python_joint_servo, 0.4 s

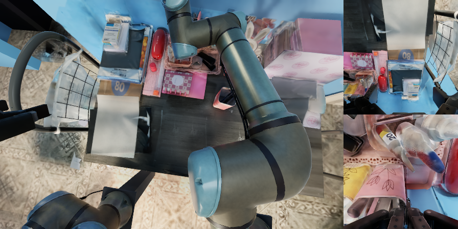R joints 109 -30 43 -129 -101 19, 873 98 116, 47 -2 -88, 2 100 -2, 3. L joints 73 -126 111 -104 -82 -14, 380 361 439, 49 0 -87, 0 100 0, 88. Camera 364 45 688, 15 9 -98, 13 -99 -7
right.servo_j([1.909, -0.527, 0.744, -2.260, -1.764, 0.324])
right.gripper.move(0.003)
left.servo_j([1.273, -2.196, 1.937, -1.822, -1.440, -0.249])
left.gripper.move(0.088)

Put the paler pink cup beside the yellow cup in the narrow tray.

right.servo_j([1.903, -0.494, 0.680, -2.196, -1.756, 0.322])
right.gripper.move(0.000)
